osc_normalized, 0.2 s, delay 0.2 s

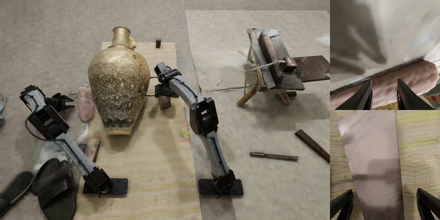R 475 -11 69, 28 7 -96, 3 -100 -6, 82. L 440 533 28, 44 -48 -76, 90 25 36, 33. Camera -139 -10 950, 51 1 -86, 1 -100 0

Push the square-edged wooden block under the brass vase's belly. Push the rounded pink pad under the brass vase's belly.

[0.010, -0.046, 0.005, 0.112, 0.052, -0.202, -0.35, 0.032, -0.056, -0.001, -0.002, 0.001, -0.035, 0.33]
